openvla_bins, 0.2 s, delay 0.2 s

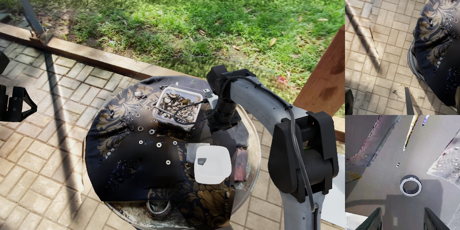R 155 49 763, -1 54 84, 96 -24 17, 40. L -354 -19 482, 4 8 100, 100 6 -4, 98. Camera 696, 0 -56 -83

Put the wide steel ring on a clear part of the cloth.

125 129 133 128 128 127 107 128 128 128 128 128 128 255
